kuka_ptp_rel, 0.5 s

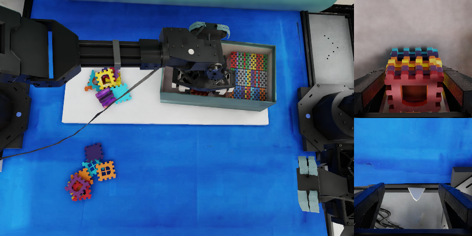R joints 51 -24 47 1 67 52, -162 -345 125, 0 -2 -100, 100 -1 0, 58. L joints 7 48 -35 0 76 -79, 75 -85 39, 1 -2 -100, -6 -100 2, 47. Camera -130 10 655, 20 -5 -98, 1 -100 6

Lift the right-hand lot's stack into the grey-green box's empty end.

R: GRIP(58.1)
L: PTP_REL {A1 0.08, A2 0.26, A3 -0.32, A4 -0.01, A5 0.06, A6 0.09}
L: GRIP(35.6)
